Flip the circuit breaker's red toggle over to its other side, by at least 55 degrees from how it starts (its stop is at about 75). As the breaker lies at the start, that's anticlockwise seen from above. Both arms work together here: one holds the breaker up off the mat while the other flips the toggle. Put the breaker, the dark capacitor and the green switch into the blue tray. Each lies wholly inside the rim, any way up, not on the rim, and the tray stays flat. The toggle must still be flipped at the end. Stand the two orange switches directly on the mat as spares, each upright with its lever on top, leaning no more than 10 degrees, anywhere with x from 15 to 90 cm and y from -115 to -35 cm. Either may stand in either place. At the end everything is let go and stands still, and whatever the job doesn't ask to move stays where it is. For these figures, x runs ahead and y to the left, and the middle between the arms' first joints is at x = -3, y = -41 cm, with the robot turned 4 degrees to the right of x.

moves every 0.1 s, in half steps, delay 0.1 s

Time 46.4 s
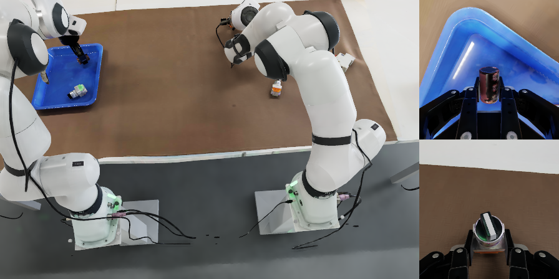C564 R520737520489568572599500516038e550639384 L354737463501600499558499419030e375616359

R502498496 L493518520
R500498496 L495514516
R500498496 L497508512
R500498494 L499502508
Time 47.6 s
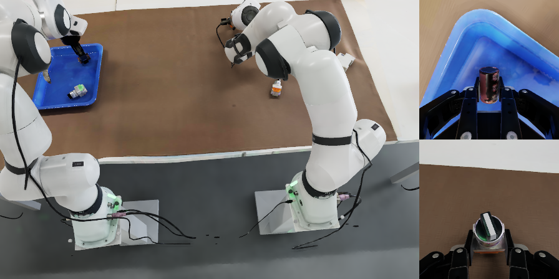C564 R520736520488569572599501515038e550638384 L353740466500600501558500419030e375618362

L500496494
L500496494
R500502500500500498540 L500496494498498500539
R500502500500500498540 L500498494498500500539
R500500500500500498540 L500498494498500500539
R498500500502500498533 L500498496500500500532
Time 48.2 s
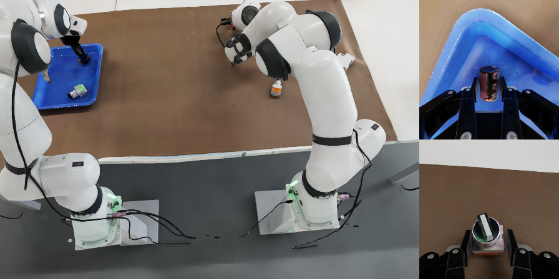C564 R520736520488569571599501515064e550638384 L353739465500600500559500419055e375618361

R498500500502500498520 L500500498500500500520
R498500500502500498507 L500502498500500500508
L500504496
L500504496
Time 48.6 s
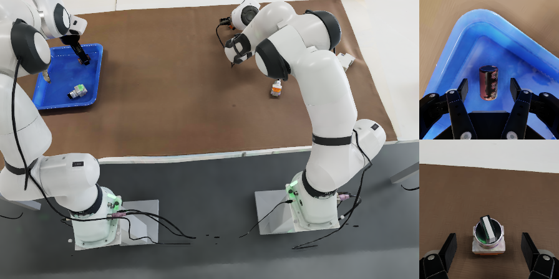C564 R520736519489569572599500516078e550638383 L353739465500600500559500419069e375618361

hold
R502504502
R502504502
R500502504
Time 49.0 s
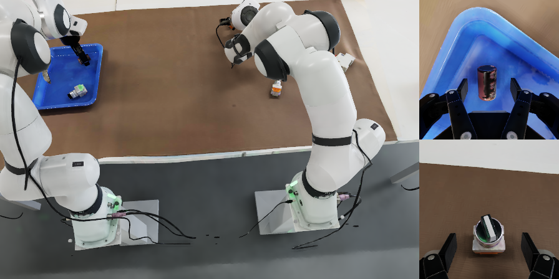C564 R520736519489569572599499516078e549638383 L353739465500600500559500419069e375617361

R500502504
R500480498 L500476502
R501458492 L500454502
R503432482497504508500 L514434497500502498500
R506410472495508512500 L529422490500504494500
